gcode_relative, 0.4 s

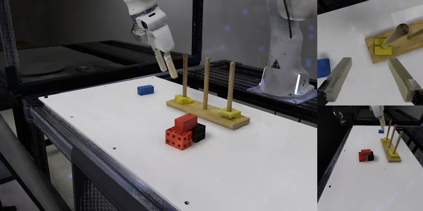R 442 -161 125, -40 8 -91, 27 96 -3, 71. Camera 1068 589 352, -58 -74 -34, -79 62 0

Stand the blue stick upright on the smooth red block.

G91 G1 X-4.1 Y-45.5 Z-11.2 A1.1 B4.3 C1.6 S73.2
